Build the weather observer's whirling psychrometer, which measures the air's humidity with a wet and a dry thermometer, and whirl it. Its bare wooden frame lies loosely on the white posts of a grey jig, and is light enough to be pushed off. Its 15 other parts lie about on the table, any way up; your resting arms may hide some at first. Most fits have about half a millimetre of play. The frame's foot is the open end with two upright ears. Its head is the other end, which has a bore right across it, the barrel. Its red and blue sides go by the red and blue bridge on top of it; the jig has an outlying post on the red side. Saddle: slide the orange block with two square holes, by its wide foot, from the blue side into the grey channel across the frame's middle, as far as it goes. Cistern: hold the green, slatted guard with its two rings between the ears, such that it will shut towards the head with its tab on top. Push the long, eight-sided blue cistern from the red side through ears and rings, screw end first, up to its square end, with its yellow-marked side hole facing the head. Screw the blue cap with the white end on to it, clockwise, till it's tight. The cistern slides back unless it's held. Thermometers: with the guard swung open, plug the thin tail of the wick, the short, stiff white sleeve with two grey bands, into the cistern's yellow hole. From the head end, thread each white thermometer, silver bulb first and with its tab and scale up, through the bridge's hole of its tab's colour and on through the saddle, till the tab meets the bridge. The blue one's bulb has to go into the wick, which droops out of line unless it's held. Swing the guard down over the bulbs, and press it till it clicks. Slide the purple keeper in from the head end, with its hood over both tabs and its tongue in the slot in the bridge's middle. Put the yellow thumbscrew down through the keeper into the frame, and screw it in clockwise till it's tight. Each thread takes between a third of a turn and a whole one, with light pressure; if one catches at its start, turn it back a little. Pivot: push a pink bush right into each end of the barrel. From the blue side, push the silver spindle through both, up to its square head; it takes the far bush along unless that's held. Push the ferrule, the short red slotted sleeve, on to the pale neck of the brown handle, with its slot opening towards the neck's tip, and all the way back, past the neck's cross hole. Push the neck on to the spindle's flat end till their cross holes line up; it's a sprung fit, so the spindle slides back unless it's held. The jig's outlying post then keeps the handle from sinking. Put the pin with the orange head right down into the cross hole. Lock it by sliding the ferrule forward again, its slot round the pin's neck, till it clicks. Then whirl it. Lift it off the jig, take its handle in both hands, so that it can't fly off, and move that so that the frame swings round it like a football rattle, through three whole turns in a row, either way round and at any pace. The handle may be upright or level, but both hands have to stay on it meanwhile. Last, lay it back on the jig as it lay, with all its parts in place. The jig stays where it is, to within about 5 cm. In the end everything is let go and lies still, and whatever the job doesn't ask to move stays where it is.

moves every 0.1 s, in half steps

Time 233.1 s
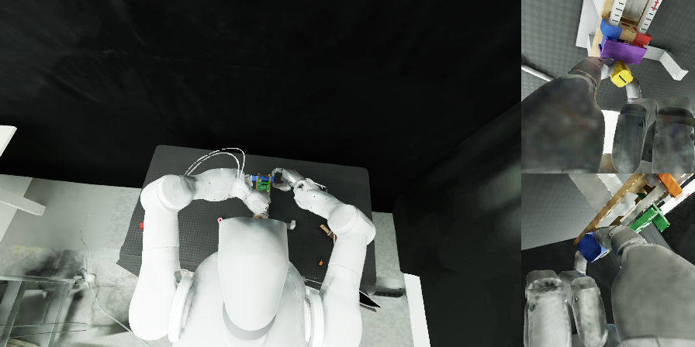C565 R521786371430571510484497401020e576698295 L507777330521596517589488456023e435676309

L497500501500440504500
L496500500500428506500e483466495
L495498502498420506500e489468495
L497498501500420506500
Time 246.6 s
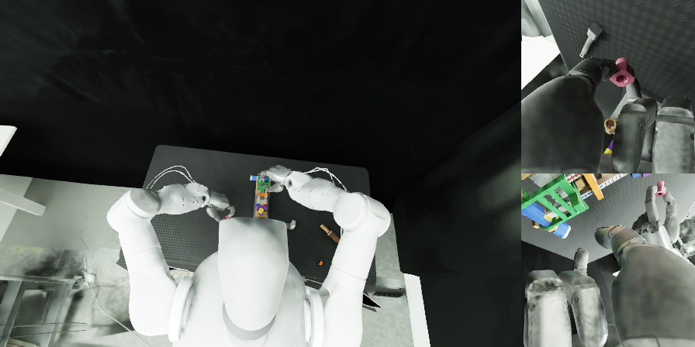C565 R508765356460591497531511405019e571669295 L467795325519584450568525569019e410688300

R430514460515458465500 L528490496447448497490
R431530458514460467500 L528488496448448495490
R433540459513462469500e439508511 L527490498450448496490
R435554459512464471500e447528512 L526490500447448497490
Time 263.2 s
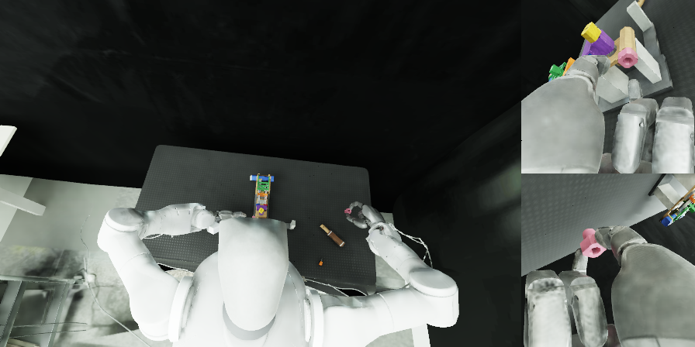C565 R606782333443576531442489419019e620687246 L487786324600503495497600496033e397699288

R442472545491532537490e496490520
R440474540488530538490e493490521
R434478533484528539490e493490521
R428480526479528539490e493490521
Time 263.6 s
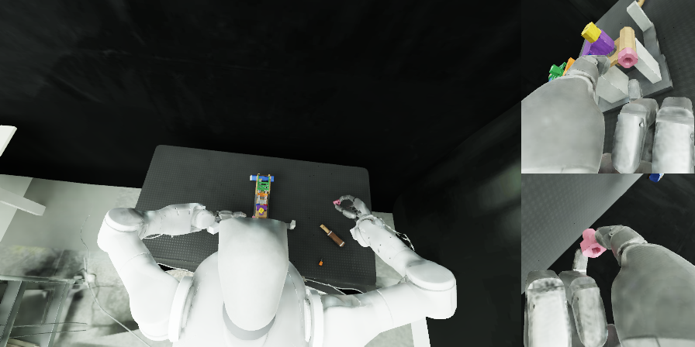C565 R592777341431561539432462437019e618685251 L487786324600503495497600496033e397699288

R425480518476526542490e493488521
R420482510476522542490e491488520
R415484501472520540490e491488520
R411484495469516541490e491488520
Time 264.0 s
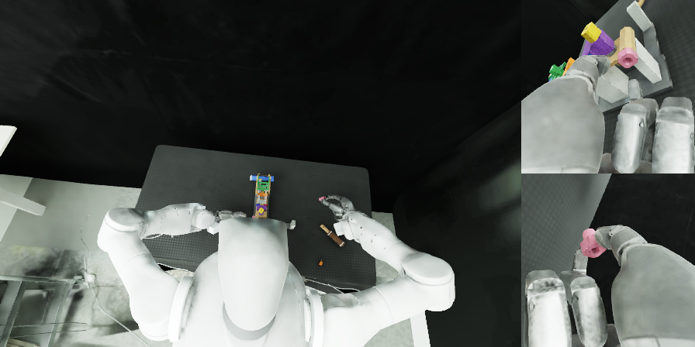C565 R575773342420545540440431459019e617683255 L487786324600503495497600496033e397699288

R410482488468514541490e491488520
R408482481467512538490e492488518
R408480476467510536490e490490518
R408478470467508536490e490490518
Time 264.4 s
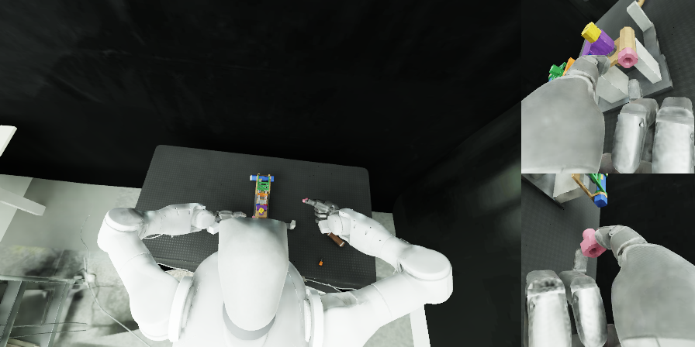C565 R555769338413530538461409484019e615680259 L487786324600503495497600496033e397699288

R412476467468506534490e491490516
R417476465467504532490e491490516
R422476463468502530490e491490516
R427474463471500527490e492492514
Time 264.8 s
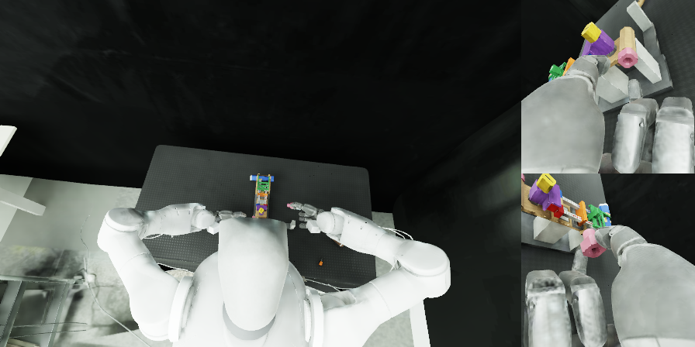C565 R539764331409519535481402505019e613678262 L487786324600503495497600496033e397699288

R435474464473500523490e493492510
R442474467476500520490e493492510
R450476470480500517490e494492508
R460480472482498516490e495494507
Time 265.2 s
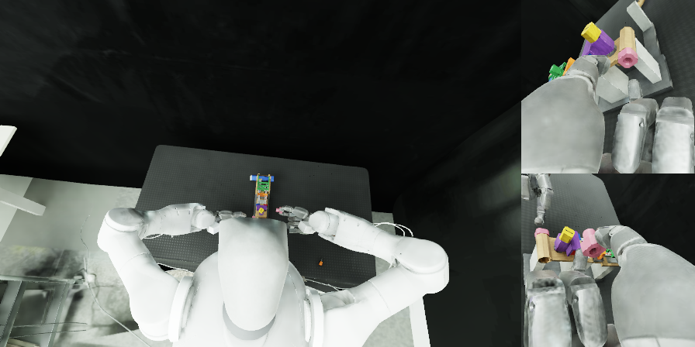C565 R526758324406510532498403524019e612677264 L487786324600503495497600496033e397699288

R470484479486498513490e496496505
R478488484488500508490e497496503
R487494490494500504490e499498502
R495500496e499500502
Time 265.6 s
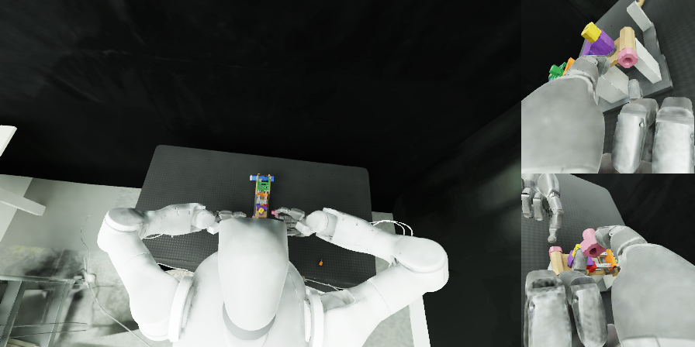C565 R522755321405506531503405530019e611677265 L487786324600503495497600496033e397699288

R500500500
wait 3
R500528500
R500554500498502499490
R499590497
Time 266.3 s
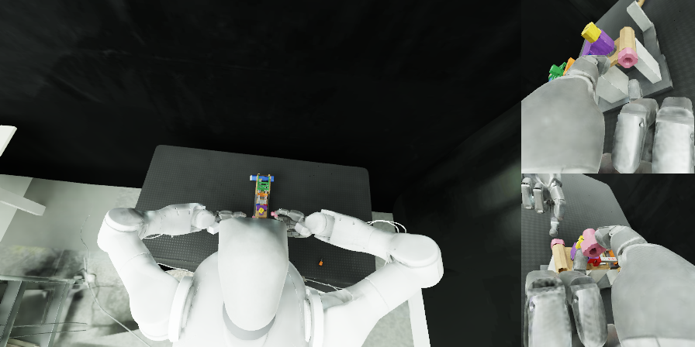C565 R522761321405507532504405531019e610679268 L487786324600503495497600496033e397699288

R499616497
R495618496
R493610497
R488572502
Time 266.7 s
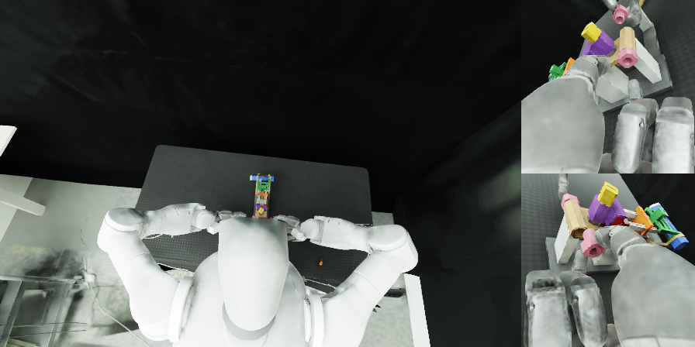C565 R522785321406507532504405531019e602692278 L487786324600503495497600496033e397699288

R486538503
R500500500
R500500500500500500490
R501504513
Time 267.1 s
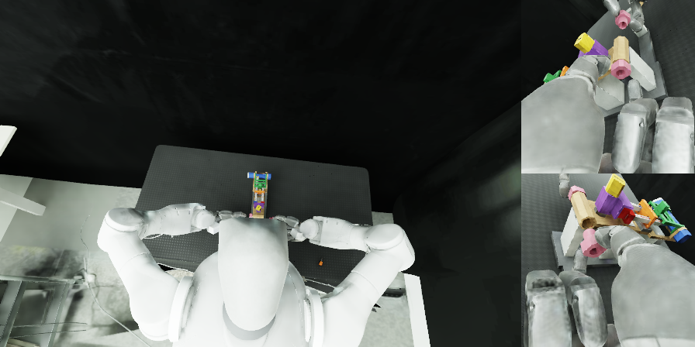C565 R521787322406506532504405530019e601694279 L487786324600503495497600496033e397699288

R497504501
R500500500
hold
R497498503488502497490
R496496505478504495490
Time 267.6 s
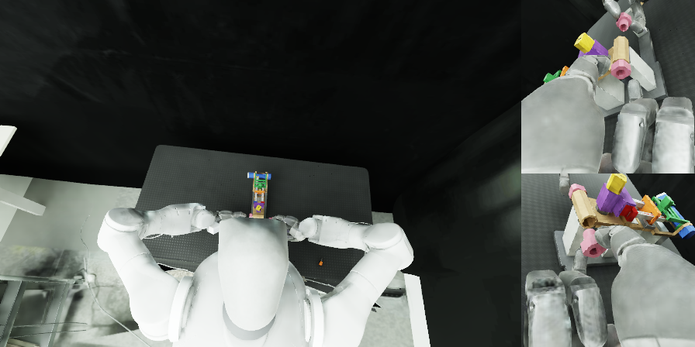C565 R521788322406509533504407536019e600693280 L487786324600503495497600496033e397699288

R493494506474504494490
R491498505471504492490
R487502510473504493490
R484506513474504494490
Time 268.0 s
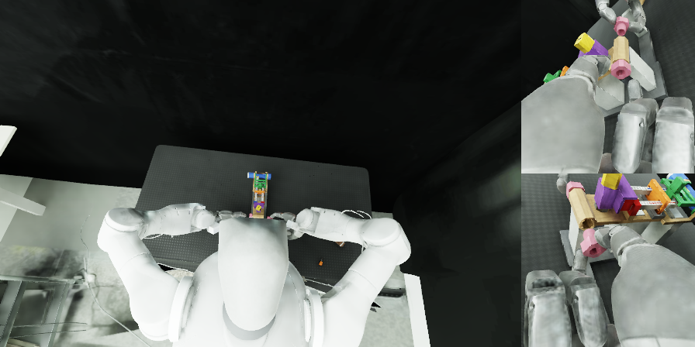C565 R519787323408519533501415553019e598691282 L487786324600503495497600496033e397699288

R485506509481502494490
R489506506486502496490
R495504502492502499490
hold
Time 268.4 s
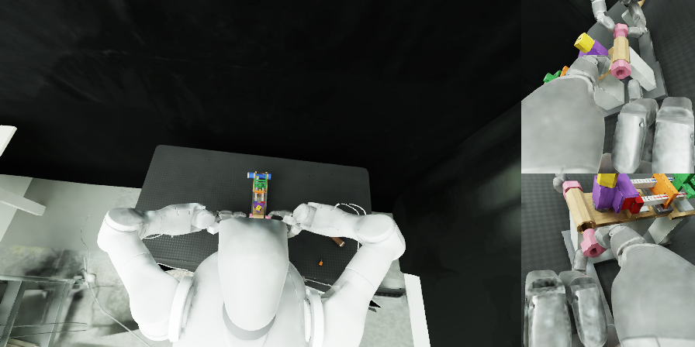C565 R516788325409525532500421562019e595691285 L487786324600503495497600496033e397699288

hold
hold
R497500501502498501490
R496500500501496503490
hold
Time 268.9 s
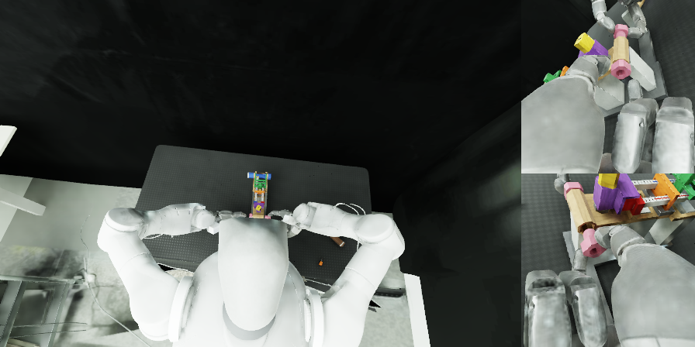C565 R516789325408525531500421561019e594691285 L487786324600503495497600496033e397699288

hold
hold
hold
R493500501502498501490
R488500502501496503490
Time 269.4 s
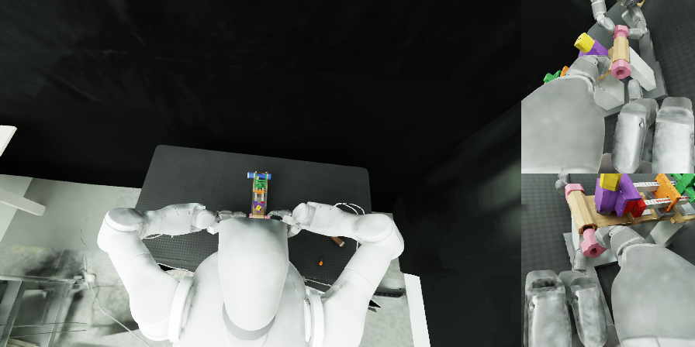C565 R515789325408524530499421561019e594691286 L487786324600503495497600496033e397699288

R487500501500496504490
R487500501
R491500501
hold
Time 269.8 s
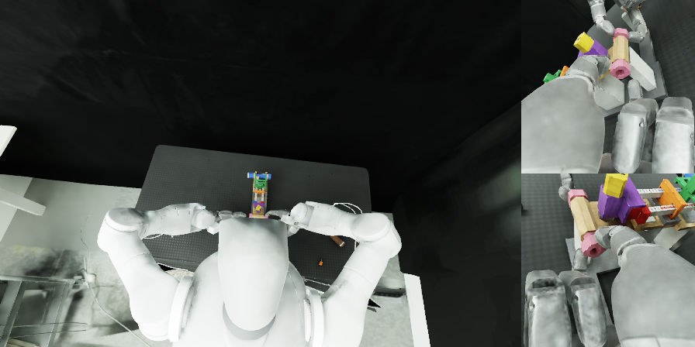C565 R513788325407522529500421561019e593692286 L487786324600503495497600496033e397699288

hold
hold
R497500501500498504490
R493502501501496507490
R491502501501496507490
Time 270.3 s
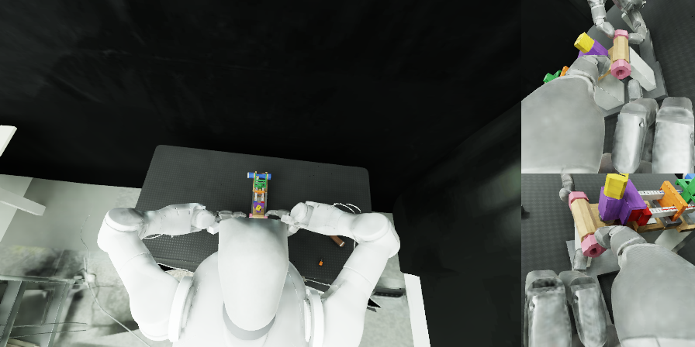C565 R512789325406519527501421561019e592693287 L487786324600503495497600496033e397699288

R491500501501496509490
R494500500500498506490
Re491496507
Re492492508
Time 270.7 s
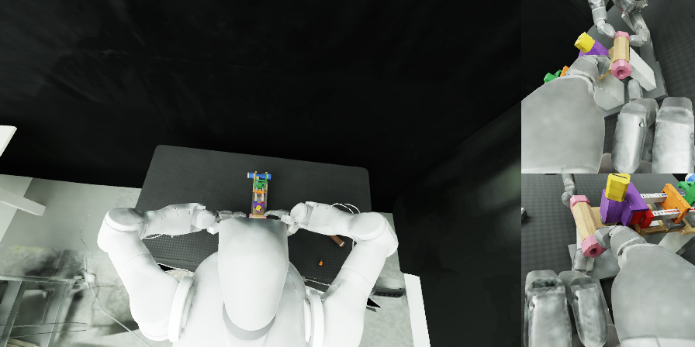C565 R511789325405517527503421561019e591694287 L487786324600503495497600496033e397699288

hold
hold
hold
hold
hold
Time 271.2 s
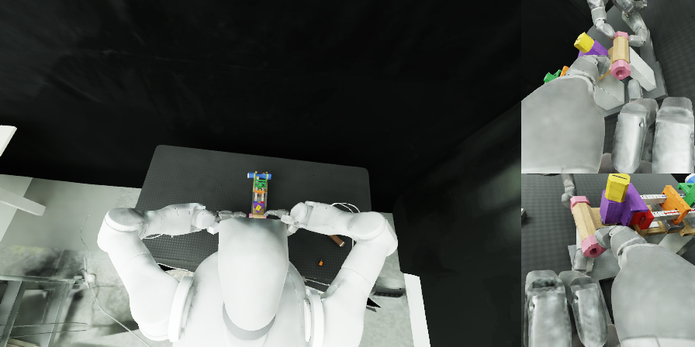C565 R511789325405516526503421561019e591694288 L487786324600503495497600496033e397699288

L497502497508508501496
L492504492518514503500
L488506488532524507500
L483508484541532511500
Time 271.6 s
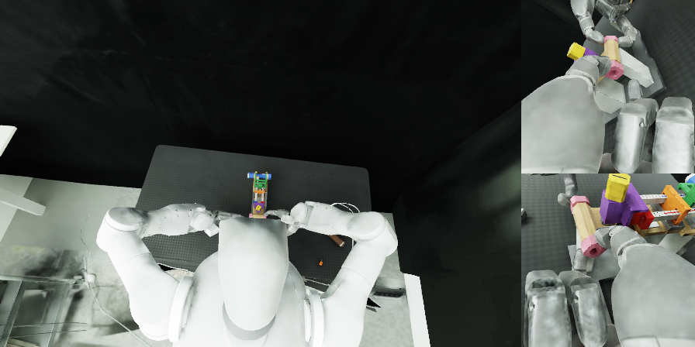C565 R511789325405516526503421561019e591694288 L486787322598507484494599511031e397698289

L481508483549536512500
L480508481554540512500
L478508480554542512500
L478510480555542513500
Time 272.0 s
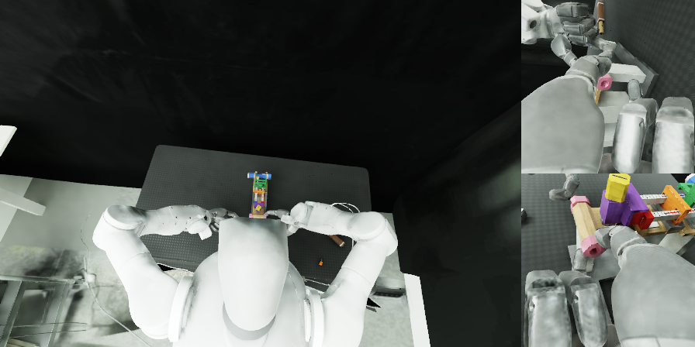C565 R511789325405516526503421561019e591694288 L481790317587530460496584554031e397695289

L478510480555542513500
L478508480555542513500
L478508480555542513500
L480508481554542512500
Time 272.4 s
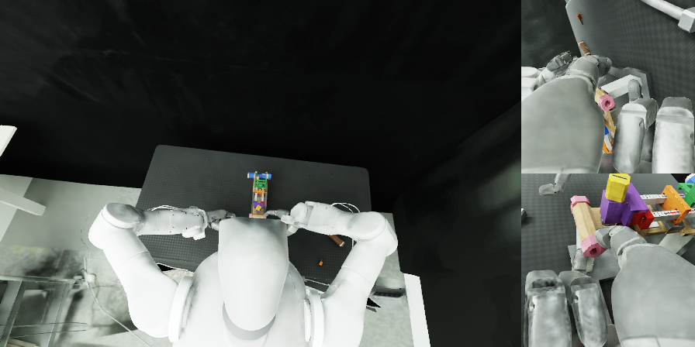C565 R511789325405516526503421561019e591694288 L476792312568557453512555583031e396691290

L480508481554542510500
L478508480556542511500
L479508478555542513500
L480510481555542513500e516476518
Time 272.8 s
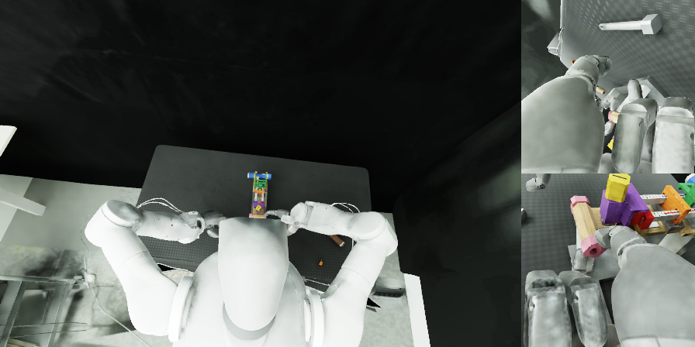C565 R511789325405516526503421561019e591694288 L472794308550578462534523591031e396688291

L485508485544536510500e518482519
L488504486535528508500
L492502492520514504500
hold
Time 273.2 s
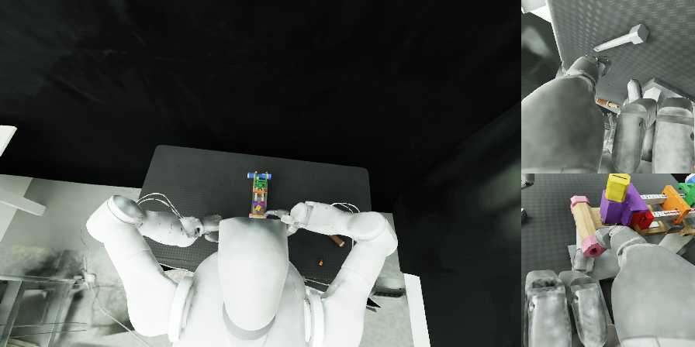C565 R511789325405516526503421561019e591694288 L469795305538589475551503586031e399685293

hold
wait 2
L499522502
L498544506
L500548500
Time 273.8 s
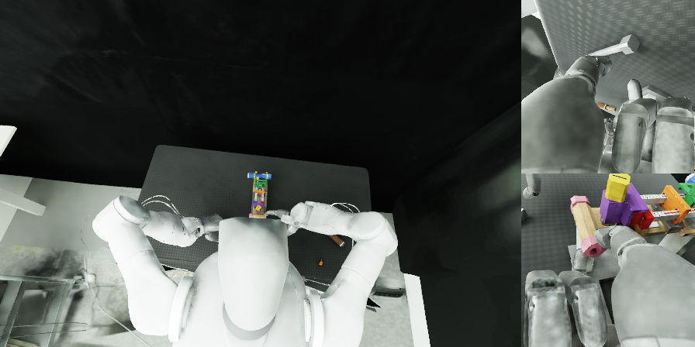C565 R511789325405516526503421561019e591694288 L469801306538589475551502586031e401689294

L503544497
L507536494e503538493
L508528492e498532490
L502522494
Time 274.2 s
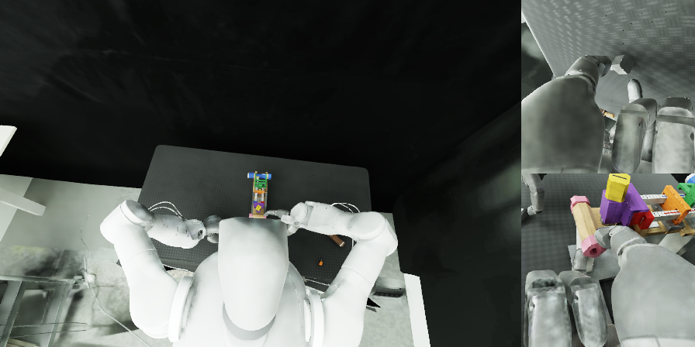C565 R511789325405516526503421561019e591694288 L470808306538589475551502586031e403696294

L503516497
L503512497
L503510497
L502506501e491510490
